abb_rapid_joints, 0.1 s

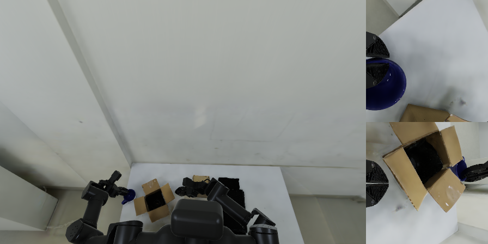R joints -21 -24 54 -95 -2 31 39, 361 89 130, 9 73 -67, 99 -12 0, 0. L joints -8 50 -14 -64 9 20 -60, 374 450 67, 22 -44 -87, -67 -72 20, 8. Camera -54 39 1388, 63 2 -78, 3 -100 0
T_ROB_R: MoveAbsJ [-21.3,-23.6,53.7,-95.5,-2.1,31.2,39.2], vmax, fine, tool0;
T_ROB_R: g_MoveTo 0.0;
T_ROB_L: MoveAbsJ [-7.6,49.7,-14.4,-64.4,9.2,20.5,-59.5], vmax, fine, tool0;
T_ROB_L: g_MoveTo 8.4;

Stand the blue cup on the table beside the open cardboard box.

T_ROB_R: MoveAbsJ [-23.1,-19.6,54.5,-82.2,-1.9,19.5,40.0], vmax, fine, tool0;
T_ROB_L: MoveAbsJ [-9.3,48.3,-15.4,-60.5,8.0,18.0,-59.5], vmax, fine, tool0;
T_ROB_L: g_MoveTo 0.0;
